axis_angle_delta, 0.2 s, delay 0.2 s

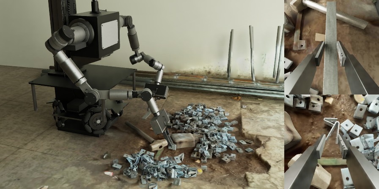R 521 -180 68, 46 1 -89, 3 -100 1, 24. L 296 148 102, -3 -64 -77, -100 3 1, 24. Camera 906 -1674 910, -32 88 -34, 94 35 0

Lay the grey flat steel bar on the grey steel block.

right position: -0.1 0.8 0.8; rotation: 0.02 0.01 1.00 21.7; gripper: 0.0
left position: 10.4 -5.0 0.6; rotation: 0.00 -0.03 1.00 15.7; gripper: 0.0
